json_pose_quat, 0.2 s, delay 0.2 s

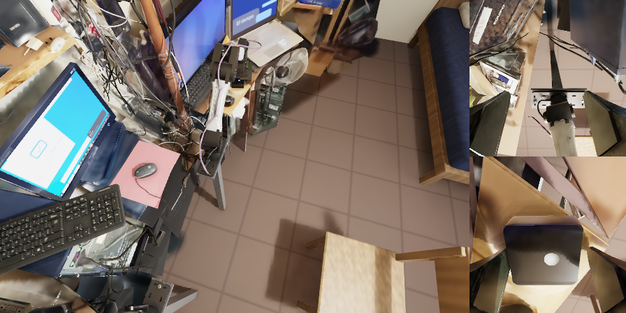R 33 -828 -41, 11 -39 -91, -97 -26 -1, 87. L 187 353 305, 46 0 -89, 1 -100 0, 87. Camera -231 108 885, 14 -44 -89, -96 -29 0
{"right": {"position": [0.033, -0.828, -0.041], "rotation": [0.124, 0.775, -0.597, 0.165], "gripper": 0.087}, "left": {"position": [0.187, 0.353, 0.305], "rotation": [0.001, -0.971, -0.003, -0.238], "gripper": 0.087}}

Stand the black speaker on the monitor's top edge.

{"right": {"gripper": 0.059}}
